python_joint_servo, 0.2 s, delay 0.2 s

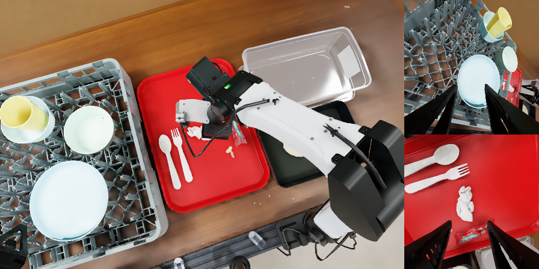R joints 23 107 73 -47 -6 -46, 332 -82 81, 10 17 -98, 94 -35 3, 61. L joints 60 63 51 -59 39 20, 204 378 201, 68 -13 -72, 37 -79 49, 50. Camera 161 -5 751, 21 -7 -97, -33 -95 -1
right.servo_j([0.406, 1.859, 1.278, -0.820, -0.104, -0.803])
right.gripper.move(0.061)
left.servo_j([1.048, 1.093, 0.882, -1.038, 0.684, 0.342])
left.gripper.move(0.050)

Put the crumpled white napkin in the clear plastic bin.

right.servo_j([0.414, 1.884, 1.276, -0.821, -0.135, -0.805])
right.gripper.move(0.062)
left.servo_j([1.047, 1.098, 0.894, -1.047, 0.672, 0.346])
